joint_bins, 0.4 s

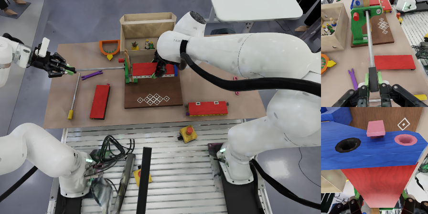R joints 10 -13 30 -139 47 140 100, 371 -15 175, 2 50 -87, -100 1 -1, 73. L joints -37 -27 57 -143 -28 111 122, 397 387 176, -2 -77 -64, -100 2 0, 17. Camera -193 -21 939, 43 -2 -90, -7 -100 -1

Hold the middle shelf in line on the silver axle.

128 130 132 131 124 129 133 101 128 128 128 128 128 128 128 1
